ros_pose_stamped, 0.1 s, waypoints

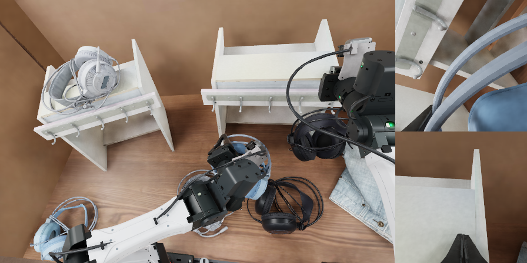R 447 -232 426, 95 4 -32, 4 -100 1, 0. L 307 26 307, 96 5 -27, -21 -53 -82, 45. Camera -9 -15 859, 53 20 -82, 11 -98 -17
right_pose: {position: {x: 0.4468, y: -0.2322, z: 0.4256}, orientation: {x: -0.812, y: -0.020, z: -0.583, w: 0.011}}
right_gripper: {position: 0.0000}
left_pose: {position: {x: 0.3072, y: 0.0259, z: 0.3070}, orientation: {x: -0.706, y: 0.372, z: -0.519, w: 0.307}}
left_gripper: {position: 0.0453}

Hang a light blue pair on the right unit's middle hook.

right_pose: {position: {x: 0.4502, y: -0.2314, z: 0.3953}, orientation: {x: -0.840, y: -0.017, z: -0.543, w: 0.010}}
left_pose: {position: {x: 0.3091, y: -0.0130, z: 0.3247}, orientation: {x: -0.651, y: 0.414, z: -0.514, w: 0.375}}
left_gripper: {position: 0.0002}
